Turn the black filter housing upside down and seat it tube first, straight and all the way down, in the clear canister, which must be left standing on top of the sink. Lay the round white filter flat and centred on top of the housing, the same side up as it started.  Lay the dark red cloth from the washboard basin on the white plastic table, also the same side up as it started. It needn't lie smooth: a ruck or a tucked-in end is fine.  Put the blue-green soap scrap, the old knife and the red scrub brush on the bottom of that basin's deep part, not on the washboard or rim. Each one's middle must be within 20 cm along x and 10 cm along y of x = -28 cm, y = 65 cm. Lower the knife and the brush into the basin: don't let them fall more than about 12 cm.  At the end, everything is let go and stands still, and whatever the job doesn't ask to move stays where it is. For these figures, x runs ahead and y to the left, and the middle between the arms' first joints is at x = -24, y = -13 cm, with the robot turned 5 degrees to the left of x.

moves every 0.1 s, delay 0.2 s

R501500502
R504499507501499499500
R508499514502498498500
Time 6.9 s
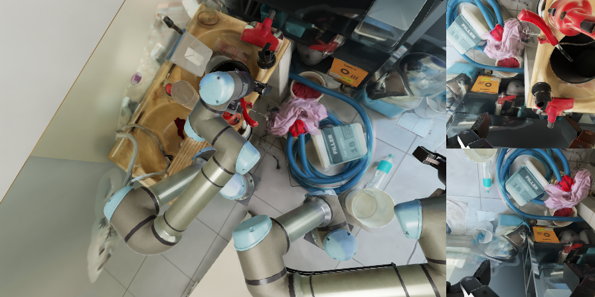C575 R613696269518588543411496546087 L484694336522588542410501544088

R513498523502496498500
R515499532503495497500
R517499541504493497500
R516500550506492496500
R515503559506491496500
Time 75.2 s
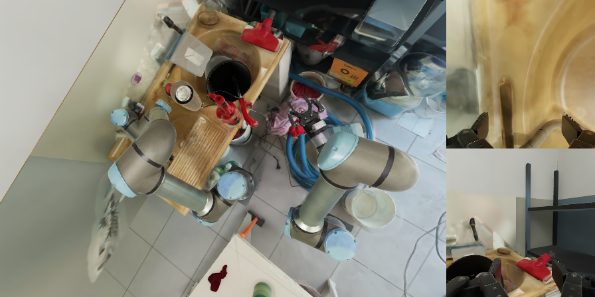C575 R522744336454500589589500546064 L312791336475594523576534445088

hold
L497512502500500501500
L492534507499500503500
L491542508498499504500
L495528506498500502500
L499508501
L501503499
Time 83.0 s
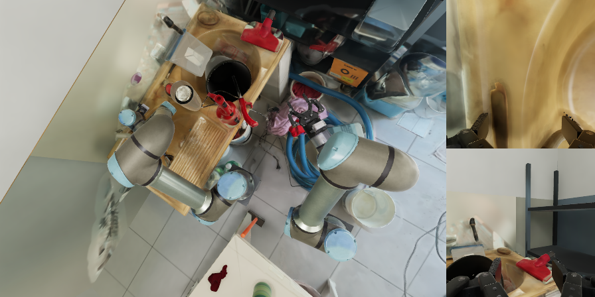C575 R522744336454500589589500546064 L310802338471593522575537444088

L498500501505498504500
L497501502510495509500
L497503501511494510500
L498505500508495508500
L498505499506497506500
L499505499506497506500
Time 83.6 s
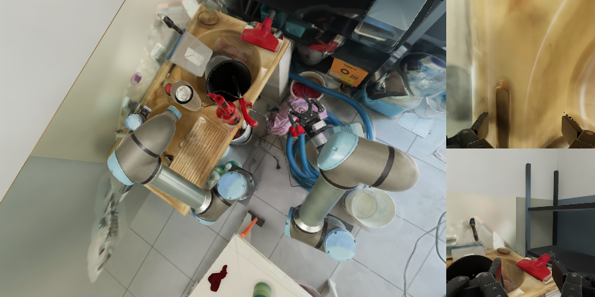C575 R522744336454500589589500546064 L309802339462588529573548452088

L500504500504498504500
L500504500502498503500
L500504500501499503500
L500504499502498504500
L500504499502498504500
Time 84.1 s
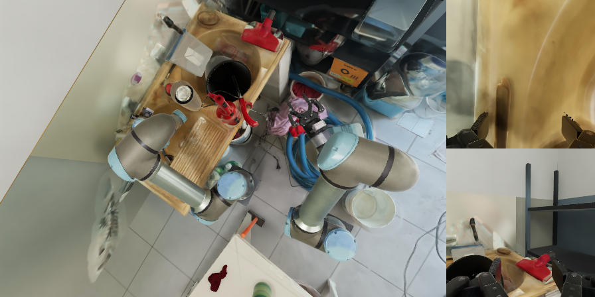C575 R522744336454500589589500546064 L308803339453581534571558460088

L499504499502498504500
L499504500502498503500
L500505500
L501505500
L502505499
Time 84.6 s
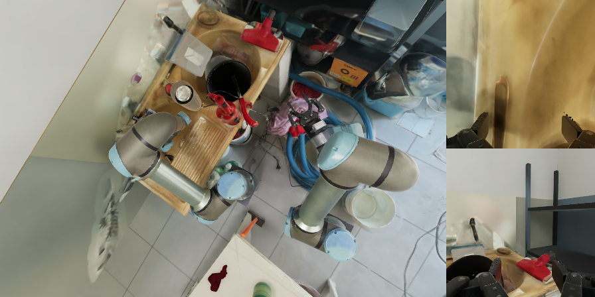C575 R522744336454500589589500546064 L308804338447577536568564464088

L502504500
L501504500
L501503500
hold
hold
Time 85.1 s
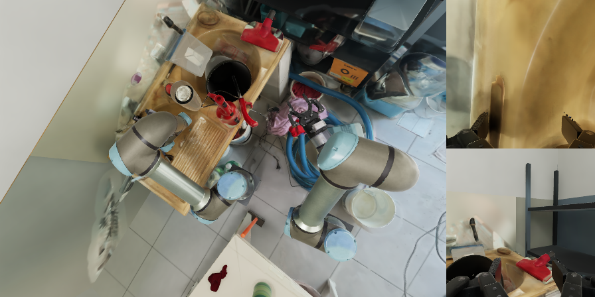C575 R522744336454500589589500546064 L308805338447577536568564464088

hold
hold
L501502500500501500500
L502501499
L503501498500502500500
L503500497499502500500
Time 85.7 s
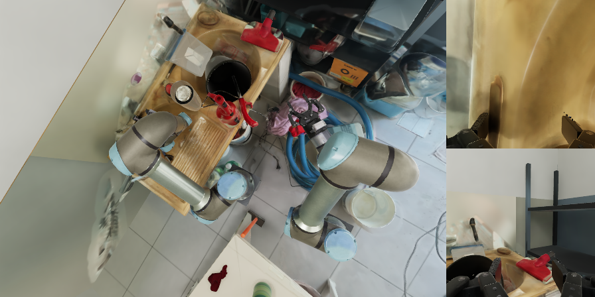C575 R522744336454500589589500546064 L308805338447577536568564464088

L502499498
L502500498499502501500
L501500498
L501499498500502500500
L502500498500502500500
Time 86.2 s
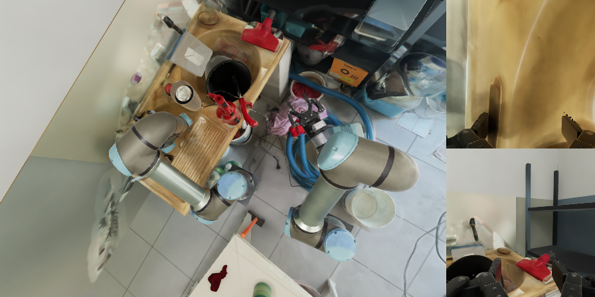C575 R522744336454500589589500546064 L309806337448577536567564462088

L502500497500503500500
L502499498
L501500498500503500500
L502499498
L502499498
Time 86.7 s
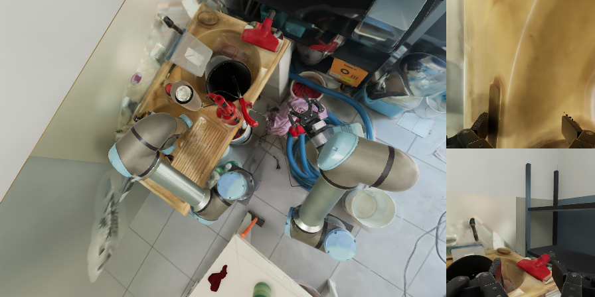C575 R522744336454500589589500546064 L310806337449577538565564459088

hold
hold
hold
hold
L503499498498502496500
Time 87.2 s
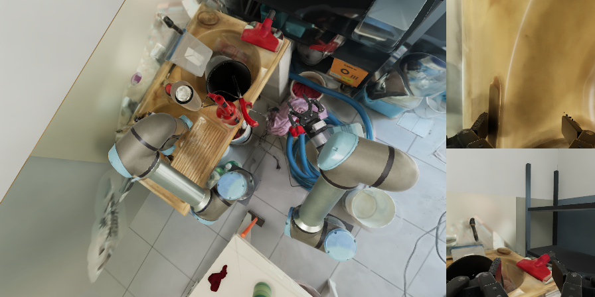C575 R522744336454500589589500546064 L311806336449577539564564458088

L507498495497503492500
L506493496494504487492
L503488499493503485492
L499489501495502489493
L499489501494502490488
L498488501492503489488
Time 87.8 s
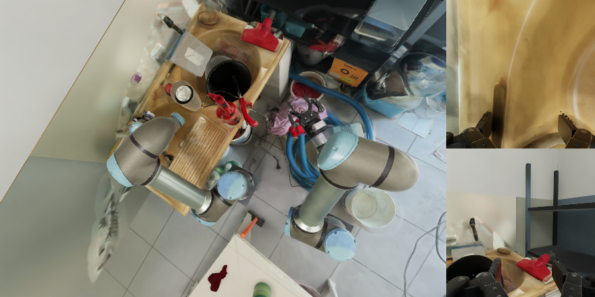C575 R522744336454500589589500546064 L313803335464586535571550451081

L495484503488504486475
L495486503486504487486
L494489504485504488473
L494490505485504490485
L494495505490503493474
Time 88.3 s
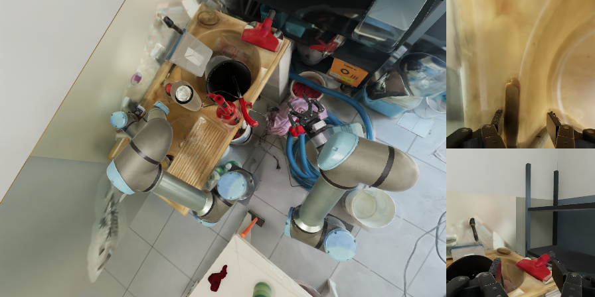C575 R522744336454500589589500546064 L312799335481595523576529442057

L497499503494502496487
L498501501496501497488
L498500501496501497500
L497500502496501497500
L498501502497501497500
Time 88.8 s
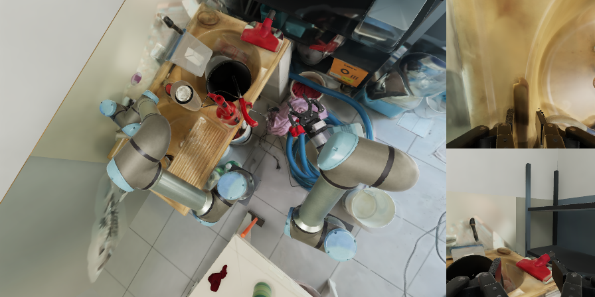C575 R522744336454500589589500546064 L310796337492599508576512436030

L498501502497501498500
L499501501
hold
hold
hold
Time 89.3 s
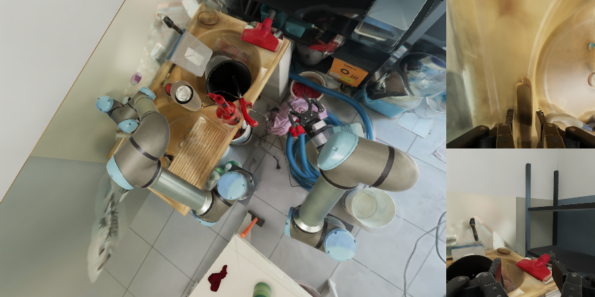C575 R522744336454500589589500546064 L309795337496600504575506434030

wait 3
L500501500
L500502500
L499503500
L499503500
L500503500
L500503500
L500503499499500499471
L501503499499500499471
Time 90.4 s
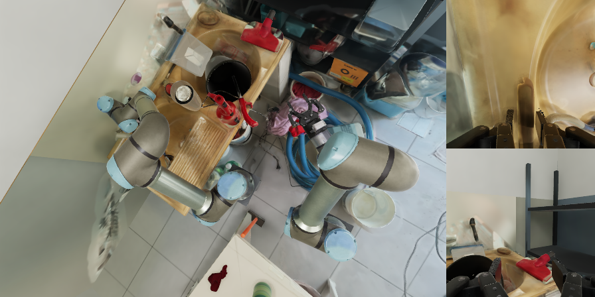C575 R522744336454500589589500546064 L309796338496600504575506434030

L500500500500500500472
L500500500500500500479
L500500500500500500479
L501500499500500500479
hold
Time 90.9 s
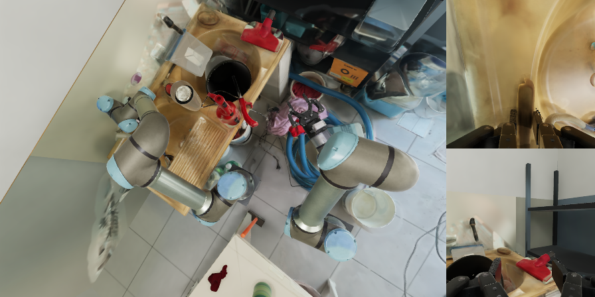C575 R522744336454500589589500546064 L308796338495600504575506434022

hold
hold
hold
L504499505
L507498510
L509498514501501500490
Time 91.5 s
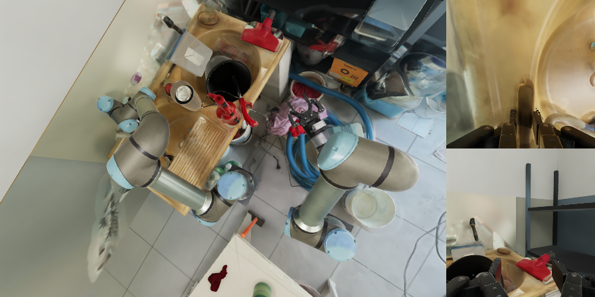C575 R522744336454500589589500546064 L309796338495600504575506434022

L509497513
L509497514502501500490
L509497514
L506497511502500500490
L507496510502500500490
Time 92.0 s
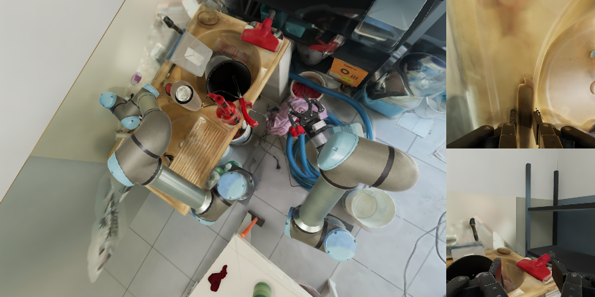C575 R522744336454500589589500546064 L313796344496600505574507433022

L509495511503501499490
L511495513503501499490
L511495513502501499490
L510495513502501499490
L510495513502501499490
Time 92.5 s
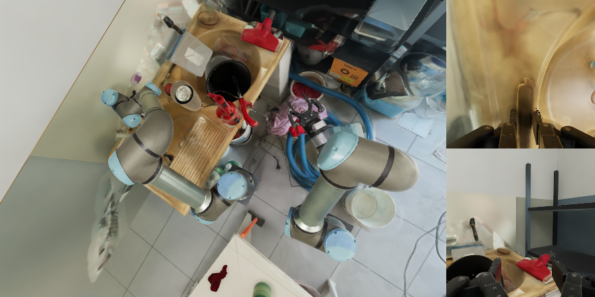C575 R522744336454500589589500546064 L317794348497600508573508433022

L510495512503501499490
L507496509
L507496507502501499490
L506495506501502498490
L508494507502502498490
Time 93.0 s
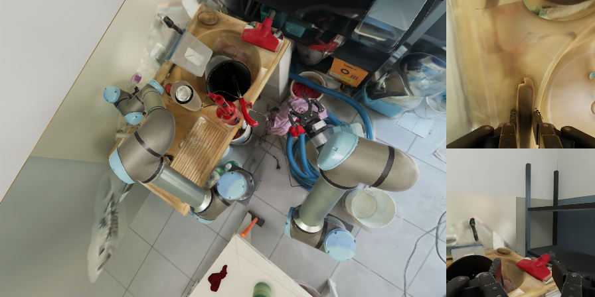C575 R522744336454500589589500546064 L321793353498599511573509432022

L507495507
L507495506502501499490
L506496506
L505496505
L505496504501501499490
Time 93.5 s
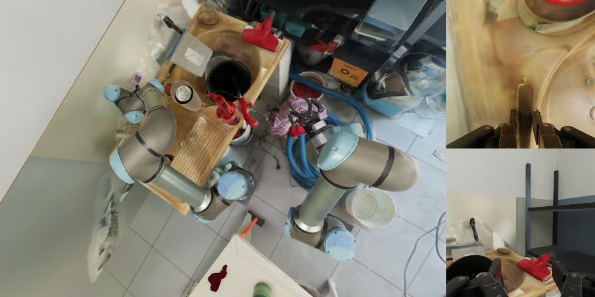C575 R522744336454500589589500546064 L324791356501599513571508430022

L504496503
L504497503
L503498503501500499490
L504497503
L503497503
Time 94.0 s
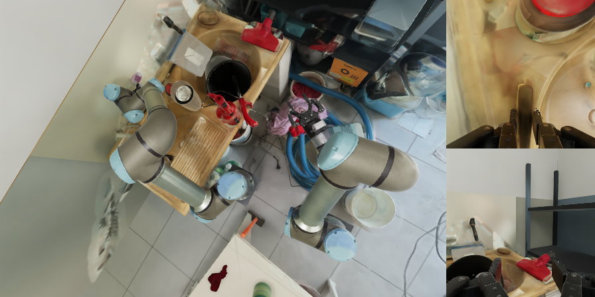C575 R522744336454500589589500546064 L326790357502599514570508429022

L502497502501501500490
L502498502
L503498502
L502497503
L502497503501500499490
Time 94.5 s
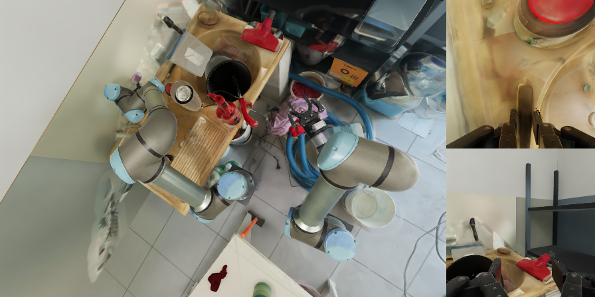C575 R522744336454500589589500546064 L327790358503599515570508429022

L501497503
L502497502
L502498502
L502498502501501500490
L502498502
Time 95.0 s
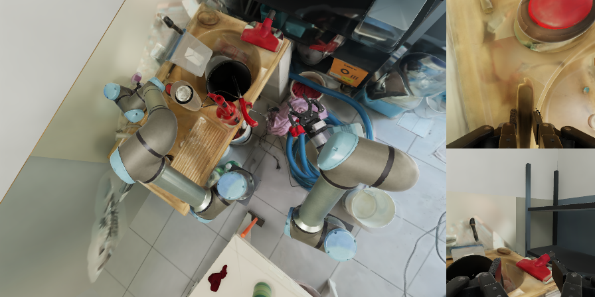C575 R522744336454500589589500546064 L329789359504599515570508429022

L502498502
L501498502
L500498502
L500498501
hold
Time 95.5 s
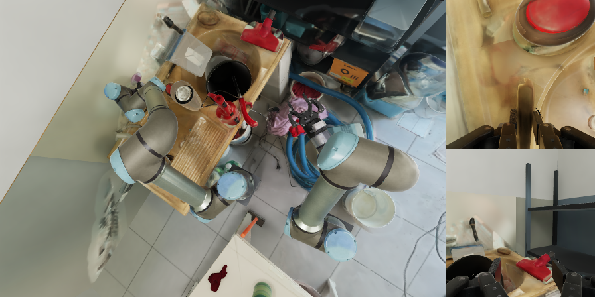C575 R522744336454500589589500546064 L329789359505599516569508428022

hold
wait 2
L504498499501502500490
L516495495504506502490
L533491488507513504490
L549487481510518506490
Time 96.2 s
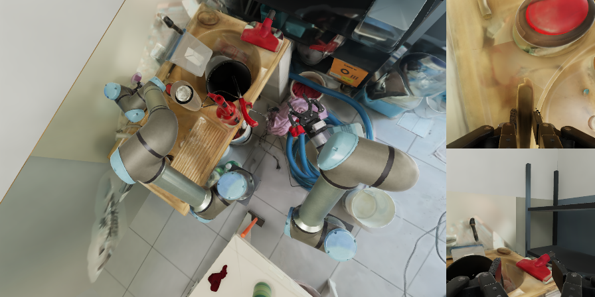C575 R522744336454500589589500546064 L330788359505598517568509427022

L558485474511521507490
L562486469512522508490
L559489468511521509490
L549492472509517508490
L532495481506511505490
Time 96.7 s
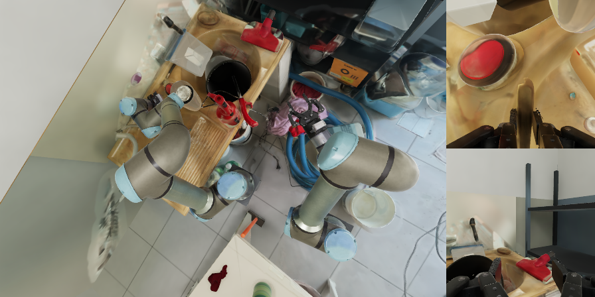C575 R522744336454500589589500546064 L353782349502595532543528414022

L514498490502505502490
L503500497
hold
hold
hold
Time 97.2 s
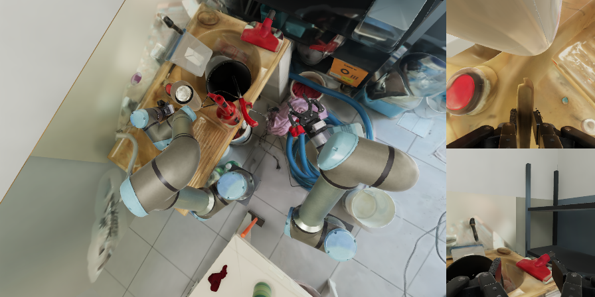C575 R522744336454500589589500546064 L364780342501593538529536411022

hold
L497507501
L491526503499497500490
L482553505497495500490
L476579504495492500490
L475596499494491501490
L479606492494490501490
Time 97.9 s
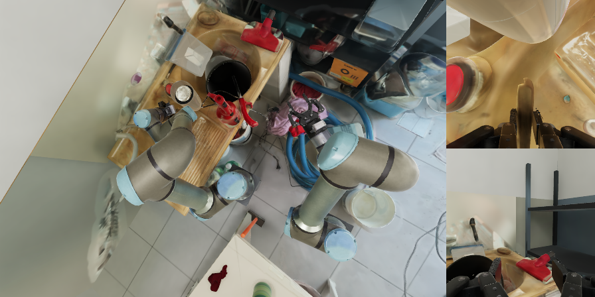C575 R522744336454500589589500546064 L360792344499593536533534412022

L484607484494491501490
L490598479494492501490
L496579478495493501490
L499551483497495501490
L500523492
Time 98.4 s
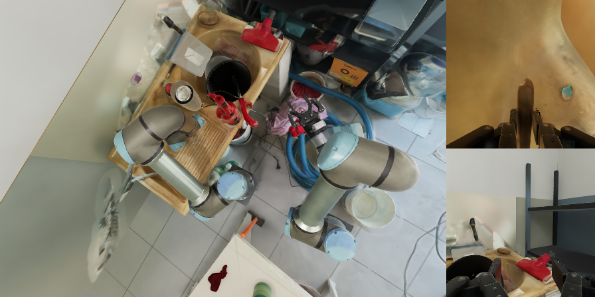C575 R522744336454500589589500546064 L352837339493596527544527414022

L500506497
hold
hold
hold
L500500499500500500518
L500500499500500500518
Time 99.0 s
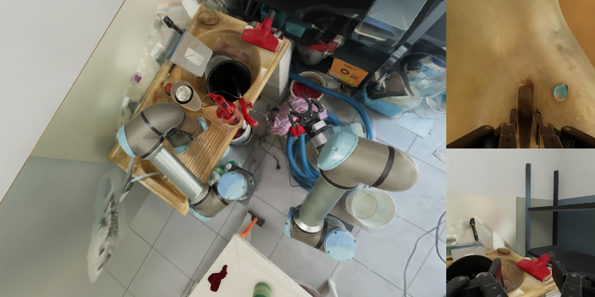C575 R522744336454500589589500546064 L352847336492597525547526415022

L500500500500500500518
L500500500500500500511
hold
hold
hold
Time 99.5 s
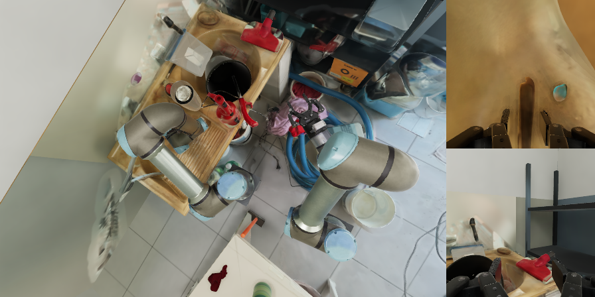C575 R522744336454500589589500546064 L352847336492597525547526415039

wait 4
L500494498500500500521
L501489497500500500521
L501484496500500500521
L501487498500500500509
L501486497500500500528
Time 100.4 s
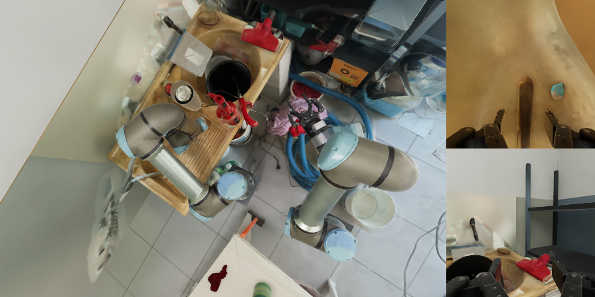C575 R522744336454500589589500546064 L352844335492597525547526415056

L501486497500500500528
L501483496500500500527
L501483496500500500514
L501485496
L501491498
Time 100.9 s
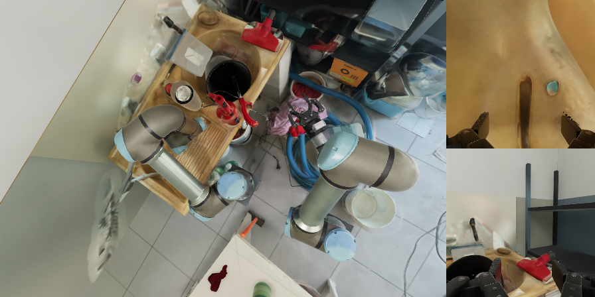C575 R522744336454500589589500546064 L353838333492597524547525415088

L500496500
hold
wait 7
L498494501500501500500
L492478504500503501500
L485454508500507501500
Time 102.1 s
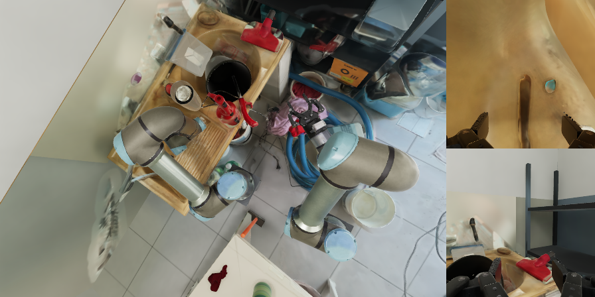C575 R522744336454500589589500546064 L353835333492597524547525415088

L480433509500509502500
L480418506500511502500
L484413500500511503500
L488416495500511503500
L493430492500508502500
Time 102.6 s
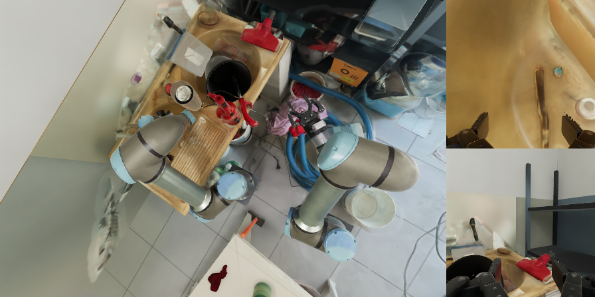C575 R522744336454500589589500546064 L346810336493597525535526410088

L496454493500505501500
L499479496
L500496499
hold
hold
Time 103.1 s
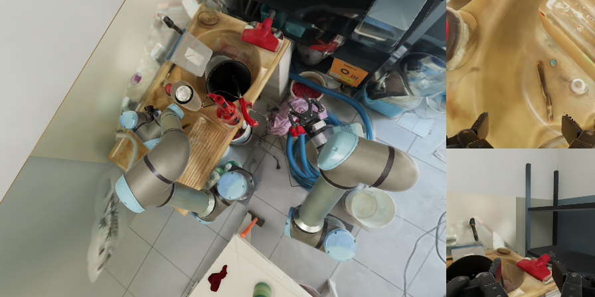C575 R522744336454500589589500546064 L344786333493596526526527407088

hold
L501500506499504501500
L503499523496512501500
L508497545491524502500
L515495565488534502500
L524492574486541502500
L531490575486542502500
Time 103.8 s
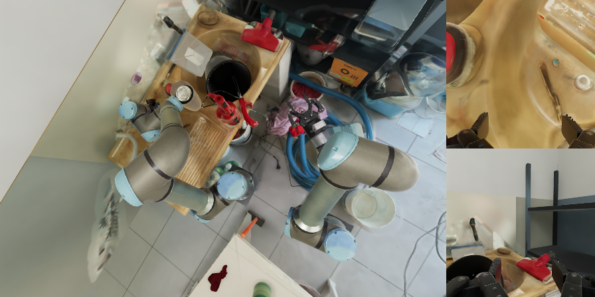C575 R522744336454500589589500546064 L346785344496598521507521402088

L534489567486540502500
L531490554489533501500
L522494534493522500500
L510498515497510500500
L502501503
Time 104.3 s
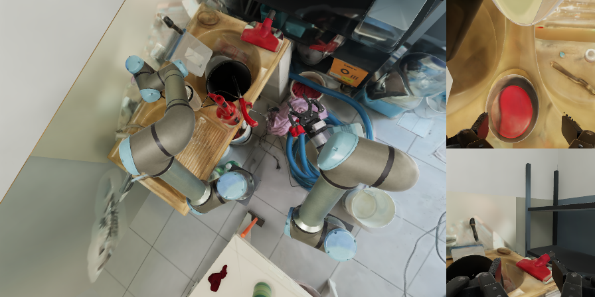C575 R522744336454500589589500546064 L359780373500600502450502414088

hold
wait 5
L500514501
L499541501500499500500
L499553500
L500535499
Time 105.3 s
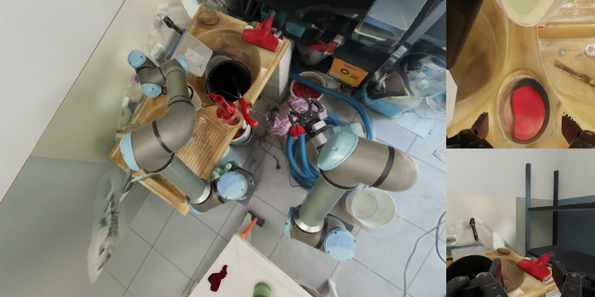C575 R522744336454500589589500546064 L360781376500600500445500416088

L500511499
hold
hold
hold
L500500500500499500463
L500499500500499500463
